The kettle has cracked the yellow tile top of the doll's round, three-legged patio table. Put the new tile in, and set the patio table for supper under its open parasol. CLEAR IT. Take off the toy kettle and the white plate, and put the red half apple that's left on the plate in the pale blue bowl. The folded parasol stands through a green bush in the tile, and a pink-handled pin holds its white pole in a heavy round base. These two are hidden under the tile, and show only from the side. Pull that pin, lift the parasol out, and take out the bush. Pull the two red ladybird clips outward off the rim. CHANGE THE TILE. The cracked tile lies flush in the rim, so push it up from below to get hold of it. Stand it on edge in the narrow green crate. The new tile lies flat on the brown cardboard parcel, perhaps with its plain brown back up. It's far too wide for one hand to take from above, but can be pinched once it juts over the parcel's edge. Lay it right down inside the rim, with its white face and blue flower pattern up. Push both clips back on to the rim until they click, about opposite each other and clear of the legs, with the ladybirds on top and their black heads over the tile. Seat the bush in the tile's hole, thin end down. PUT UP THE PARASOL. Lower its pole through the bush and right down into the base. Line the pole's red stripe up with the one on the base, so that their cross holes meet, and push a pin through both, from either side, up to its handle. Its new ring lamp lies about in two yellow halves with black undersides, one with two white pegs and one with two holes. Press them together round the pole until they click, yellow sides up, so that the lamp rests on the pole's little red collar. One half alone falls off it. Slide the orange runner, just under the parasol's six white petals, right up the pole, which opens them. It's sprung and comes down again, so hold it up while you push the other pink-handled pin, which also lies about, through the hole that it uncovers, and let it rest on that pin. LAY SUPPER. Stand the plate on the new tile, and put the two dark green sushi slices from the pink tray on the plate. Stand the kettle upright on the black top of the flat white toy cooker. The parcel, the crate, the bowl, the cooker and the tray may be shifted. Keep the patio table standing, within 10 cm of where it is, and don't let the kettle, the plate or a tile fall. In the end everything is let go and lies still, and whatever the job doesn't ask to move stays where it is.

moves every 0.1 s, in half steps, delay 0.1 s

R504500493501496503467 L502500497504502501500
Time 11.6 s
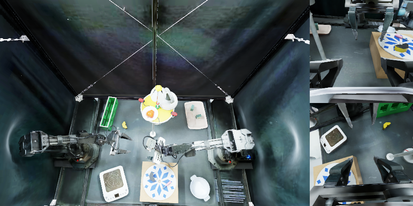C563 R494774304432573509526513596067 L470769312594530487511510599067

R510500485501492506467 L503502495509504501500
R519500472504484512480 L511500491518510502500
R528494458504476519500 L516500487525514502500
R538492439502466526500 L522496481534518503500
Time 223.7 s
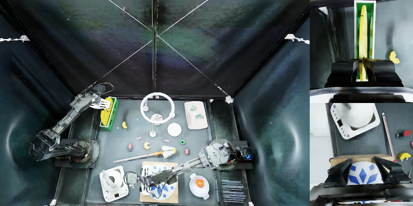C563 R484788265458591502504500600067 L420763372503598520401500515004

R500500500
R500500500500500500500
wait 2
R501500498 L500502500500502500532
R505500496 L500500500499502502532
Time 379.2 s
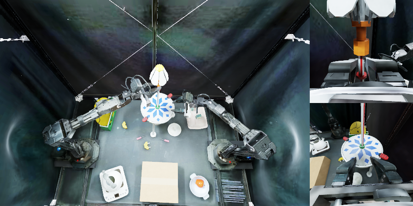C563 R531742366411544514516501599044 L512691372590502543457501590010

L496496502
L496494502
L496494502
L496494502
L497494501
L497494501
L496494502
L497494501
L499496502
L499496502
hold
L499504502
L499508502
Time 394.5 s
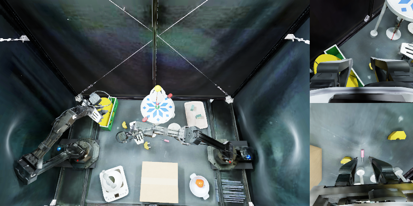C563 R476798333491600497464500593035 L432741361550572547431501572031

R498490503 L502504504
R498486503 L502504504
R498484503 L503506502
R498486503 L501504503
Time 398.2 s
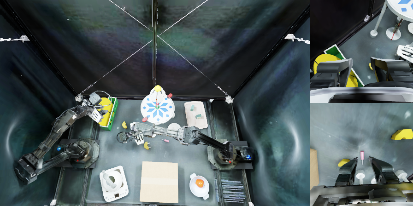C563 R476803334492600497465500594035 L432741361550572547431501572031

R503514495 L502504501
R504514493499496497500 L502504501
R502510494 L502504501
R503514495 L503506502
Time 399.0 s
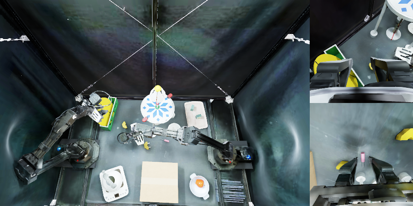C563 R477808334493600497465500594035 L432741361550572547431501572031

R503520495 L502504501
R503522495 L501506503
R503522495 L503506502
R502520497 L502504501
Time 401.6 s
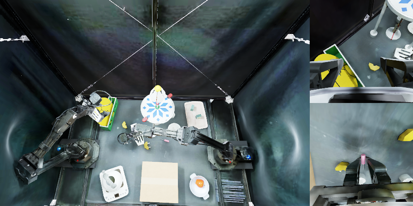C563 R477809333493600496464501593012 L432741362550573547431502572065

R496438471494514513490
R495444456488522518490
R493448445485526523490
R497452440481530526490
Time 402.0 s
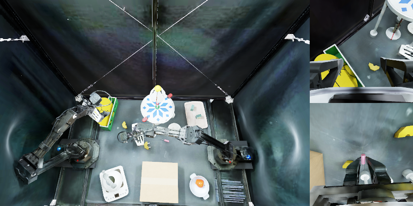C563 R477803330486599493475504597012 L432741362550573547431502572065

R498458438481532528490
R500466442481532528490
R500468445481534528490
R505472448481534526490
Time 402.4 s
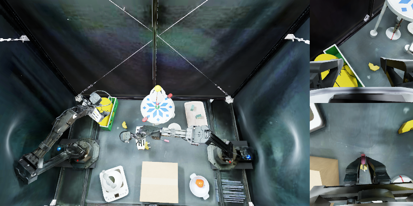C563 R477799321470594486494513599012 L432741362550573547431502572065

R509474451482534527490
R513478456485534526490
R514482461485536526490
R519484464486536524490
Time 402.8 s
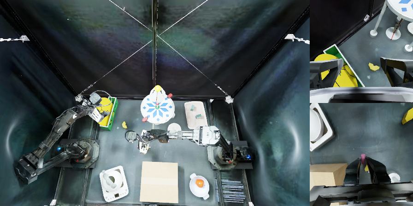C563 R479798314454587485513523596012 L432741362550573547431502572065

R523486472486538524490
R526488479489538524490
R528490483489538524490
R533490491490538522490 L501498498
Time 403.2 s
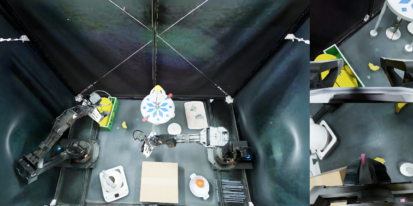C563 R483798311440579491531534589012 L432741362550573547431502572065

R537492495490538522490 L499498497
R539494499490538522490 L505506496499504504500
R542494506490540522490 L512516496498508506500
R542494513490538522490 L522540496489512512500
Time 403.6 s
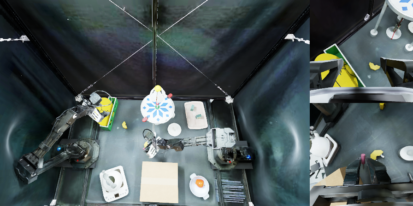C563 R489797311429571503547544576012 L432742362550574546431501573065

R543496519491536521490 L529560496484516521500
R539496524494532520490 L532576495481516526500
R537496524492530519490 L534578492480518527500
R531498518493524514490 L529560493484514521500
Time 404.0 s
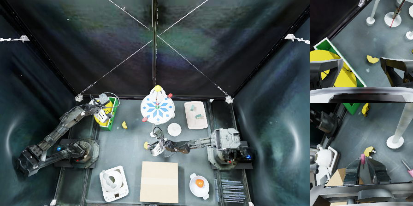C563 R495797316423562517558555560012 L436753361543583534437501578065

R532498521494522513490 L527558492484514521500
R532498524494524513490 L528564490485514523500
R529496522494522513490 L526562491486514522500
R528496526492524512490 L527562489487516520500
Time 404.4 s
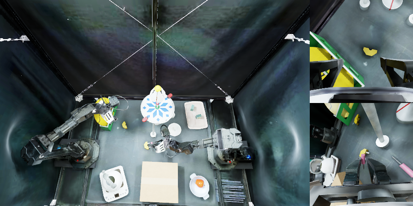C563 R500796321422557526562563548012 L441765360533592522444501583065

R532498531492526512490 L527566489487514523500
R531498533492524512490 L525564488487514523500
R530500534494526513490 L526564486488516521500
R532498535495526511490 L523570487489514524500
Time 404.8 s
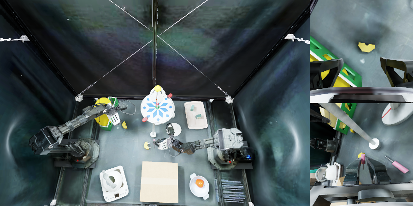C563 R504796326423553535563570534012 L445777359521597511450501587065

R532500535495526511490 L523570487490514522500
R536498540494528513490 L524570485490516522500
R538500547492532512490 L523572484490514522500
R532502538494526508490 L518552488494512516500
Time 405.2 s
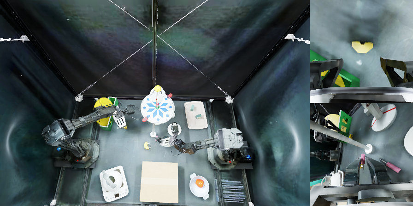C563 R508795332426548546562576520012 L448790357507600502458501591065

R533504541493528510490 L512536489495508511500
R540506548493534510490 L510526492497506508500
R543506555494538513490 L504514493498504506500
R545506559494540513490 L503504495
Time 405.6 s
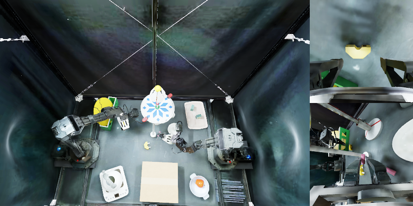C563 R513794340432545558557582504012 L450798355499600498462502592065

R541504558493542514490 L502494497
R538502559494542516490 L501494496
R536500558494540516490 L499494494
R534498557494540516490 L501492496
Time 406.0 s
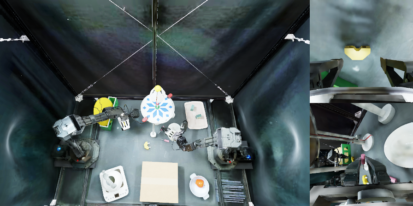C563 R519793350444541571547587486012 L451799355498600498462502593065

R533498555494540516490 L499494494
R528498548497536515490 L499494494
R522498536499526509490 L501494496
R519502529500522507490 L499494494
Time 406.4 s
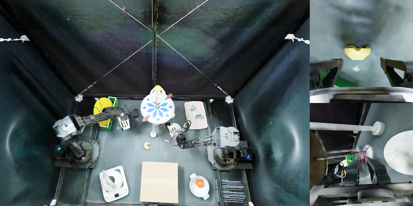C563 R524791358457539582532591473012 L451799355498600498462502593065

R518502527500520507490 L501492496
R516502523499516504490 L499494494
R516504520499514504490 L499494494
R513504516501510503490 L499494494
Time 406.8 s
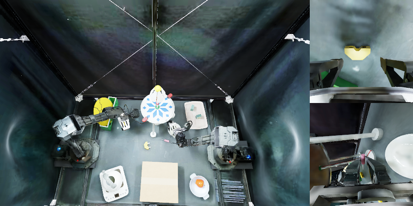C563 R527790363465538586524592469012 L451799355498600498462502593065

R512504515501510503490 L499494494
R512502515501510503490 L499494494
R513502516501512503490 L499494494
R509504511502508501490 L499494494
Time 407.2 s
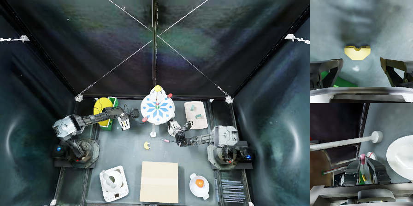C563 R528790365470538587519592466012 L451799355498600498462502593065

R507504507 L501494496
R504502505 L499494494
R504504505 L501494496
R503504502 L499494497
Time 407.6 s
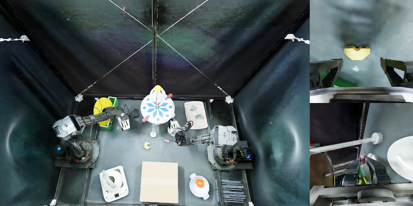C563 R529790366472538588517593466012 L451799355498600498463501593065

R502504501 L499494497
R502504501 L499494497
R502504501 L499494497
R503506502 L499494497
R503506502 L499494497
R502504501 L499494497
R503504499 L498496499
L498496499
L498496499
R502504501
R502504501
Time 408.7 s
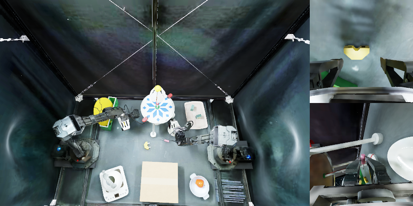C563 R529790366472537588517593466012 L451799355498600498463501593065

R503504499
hold
R503502499
R501502498
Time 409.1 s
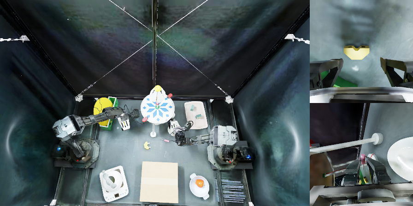C563 R529790366472537588517593467012 L451798355499600498463501593065

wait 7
R501502503 L497502501
R503502507 L498504499
R501506510 L501508503
R498506513 L501512503
R496506517499502502490 L499516502
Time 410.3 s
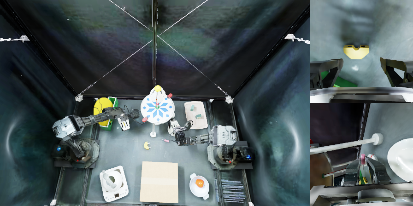C563 R529790367472537589518593467012 L451798355499600498463501593065

R491504518 L499520502
R490502515 L499522502
R487500516 L499524502
R489500517 L499524502
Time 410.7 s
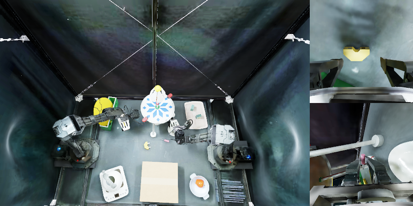C563 R529792369472537589518593467012 L451800355500600499463501593065

R489500517 L497522501
R487500516 L497522501
R487500516 L494524501
R488500514 L494524501
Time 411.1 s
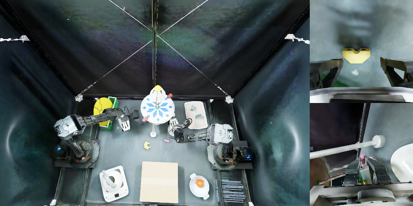C563 R528793372473537589518593467012 L451802355500600499463501593065

R489500517498500503490 L496524499
R488498518 L497524501
R489498517 L496522502
R489498517 L494524501
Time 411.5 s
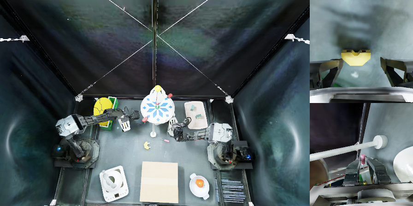C563 R527793374472538588518592466012 L451805355500600499463501593065

R500500500500500500490 L500500500500500500500
R500500500 L500500500
hold
hold
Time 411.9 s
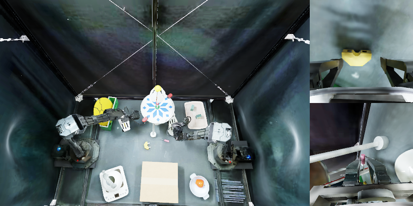C563 R527794375473538588518592466012 L451805355500600499463500593066

hold
R497498501 L502500501
L499498502
R494498506 L497496508
R491500506 L495494511
R487500508 L496494514499500502500
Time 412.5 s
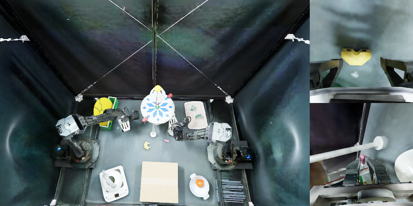C563 R527794375473538588518592466012 L451805355499600499463501593066

R487498513 L496492517
R487498513 L499494519
R487500513 L499498516
R486496510 L501504513
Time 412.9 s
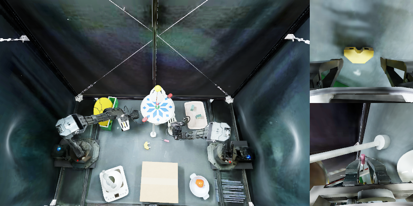C563 R525795376473538588517592465012 L449804356498600498463501593066

R488496507 L502508511
R492498504 L503514509
R492494504 L501518510
R495494504 L500516507
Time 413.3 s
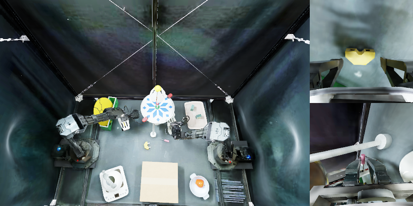C563 R524795377473538588517592465012 L450805356499600499463501593066

R497494505 L497518508
R497494505 L495522504
R495496504 L492522504
R495494504 L493518503
